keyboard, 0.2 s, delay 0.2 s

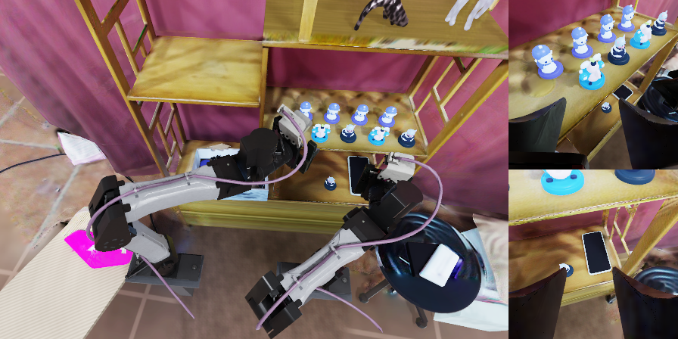R 348 654 401, 31 22 93, 95 -1 -31, 60. L 143 569 456, 75 7 66, 66 0 -75, 72. Camera 900, 1 84 54, 100 -1 0

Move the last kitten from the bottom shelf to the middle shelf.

R> a14 f27 w5 e1 x1 L> a22 f6 s20 i2 q2 l2
